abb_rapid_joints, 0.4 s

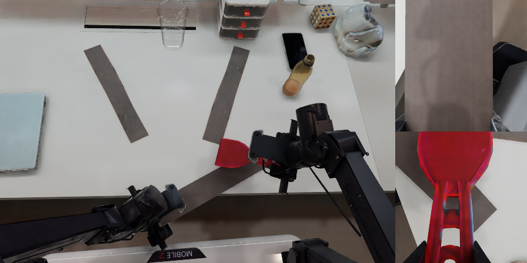R joints 4 69 54 -58 -13 -68, 243 -247 122, 25 24 -94, 94 -30 17, 36. L joints -62 85 32 -9 -2 2, 149 34 -1, 22 -39 -89, -89 -45 -2, 64. Camera -3 10 859, 41 -10 -91, -8 -99 7
T_ROB_R: MoveAbsJ [3.5,68.7,54.4,-58.3,-12.7,-67.7], vmax, fine, tool0;
T_ROB_R: g_MoveTo 36.1;
T_ROB_L: MoveAbsJ [-62.2,85.2,32.4,-8.7,-2.1,2.1], vmax, fine, tool0;
T_ROB_L: g_MoveTo 64.5;

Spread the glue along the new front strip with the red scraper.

T_ROB_R: MoveAbsJ [23.1,81.7,70.0,-71.0,-6.8,-76.5], vmax, fine, tool0;
T_ROB_R: g_MoveTo 20.3;
T_ROB_L: g_MoveTo 49.7;
